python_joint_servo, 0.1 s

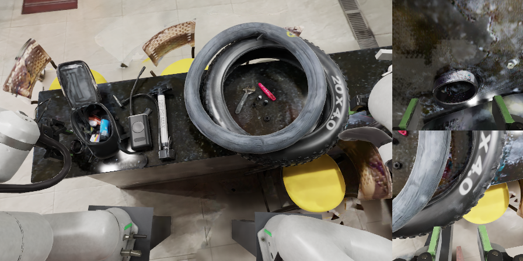R joints -12 -38 -11 -153 -4 124 -17, 356 -452 295, 17 0 -99, -1 -100 0, 44. L joints 6 1 31 -158 -27 150 -36, 296 499 45, 5 -25 -97, 98 17 1, 82. Camera 67 -5 907, 33 3 -94, 4 -100 -1
right.servo_j([-0.212, -0.666, -0.195, -2.668, -0.073, 2.171, -0.296])
right.gripper.move(0.044)
left.servo_j([0.111, 0.015, 0.538, -2.763, -0.479, 2.616, -0.622])
left.gripper.move(0.082)

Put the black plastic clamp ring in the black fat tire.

left.servo_j([0.094, 0.078, 0.517, -2.756, -0.554, 2.646, -0.586])
